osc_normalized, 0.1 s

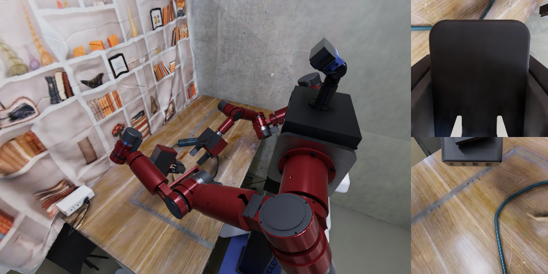R 410 87 219, 41 72 -57, 77 -60 -20, 78. L 461 171 208, -37 -66 -65, -26 -60 75, 29. Camera 94 628 831, 35 -71 -62, -90 -44 0

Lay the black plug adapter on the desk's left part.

[-0.001, 0.000, 0.002, -0.003, -0.004, 0.002, -1.00, 0.050, 0.049, -0.080, 0.041, -0.072, 0.014, 1.00]
